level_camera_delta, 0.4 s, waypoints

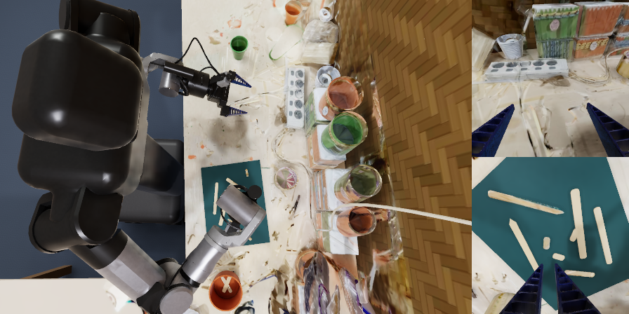R 21 1045 31, 0 100 -1, -90 0 43, 19. L 41 1018 416, 94 30 -16, -16 -3 -99, 103. Camera 1102, 0 98 19, 100 0 0

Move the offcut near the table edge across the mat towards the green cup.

R496499486501509500501
